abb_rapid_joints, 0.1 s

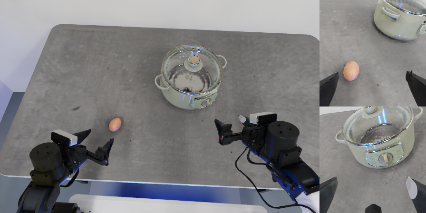R joints 19 53 38 -14 -10 15, 300 -170 202, 75 44 -50, 32 -90 -31, 88. L joints -1 29 22 -22 25 0, 237 227 162, 78 -42 -47, -36 -91 22, 88. Camera 29 34 795, 46 2 -89, 5 -100 1
T_ROB_R: MoveAbsJ [18.8,52.7,38.5,-13.8,-10.2,14.8], vmax, fine, tool0;
T_ROB_R: g_MoveTo 88.0;
T_ROB_L: MoveAbsJ [-0.7,29.0,21.5,-21.6,24.5,-0.1], vmax, fine, tool0;
T_ROB_L: g_MoveTo 88.0;

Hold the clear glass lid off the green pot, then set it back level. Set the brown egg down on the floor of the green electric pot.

T_ROB_R: MoveAbsJ [19.8,61.9,45.4,-12.7,-8.2,12.7], vmax, fine, tool0;
T_ROB_L: MoveAbsJ [-1.0,36.6,21.5,-17.4,23.5,4.4], vmax, fine, tool0;
